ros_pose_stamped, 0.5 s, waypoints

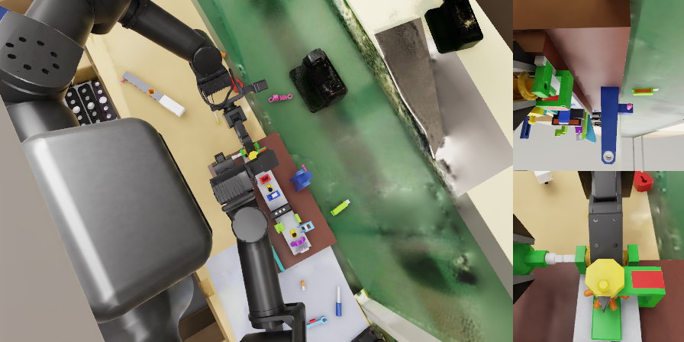R 192 137 98, 1 49 -87, -2 -87 -49, 30. L 281 143 95, -2 -94 -34, 0 -34 94, 28. Camera 192 -67 973, 8 16 -98, 88 -48 0
right_pose: {position: {x: 0.1919, y: 0.1366, z: 0.0983}, orientation: {x: -0.967, y: 0.011, z: 0.000, w: 0.255}}
right_gripper: {position: 0.0298}
left_pose: {position: {x: 0.2812, y: 0.1431, z: 0.0952}, orientation: {x: 0.819, y: -0.006, z: -0.007, w: 0.573}}
left_gripper: {position: 0.0278}

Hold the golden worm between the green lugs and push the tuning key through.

right_pose: {position: {x: 0.1961, y: 0.1368, z: 0.0981}, orientation: {x: -0.967, y: 0.012, z: -0.002, w: 0.254}}
right_gripper: {position: 0.0174}
left_pose: {position: {x: 0.2810, y: 0.1432, z: 0.0951}, orientation: {x: 0.819, y: -0.006, z: -0.007, w: 0.574}}
left_gripper: {position: 0.0148}
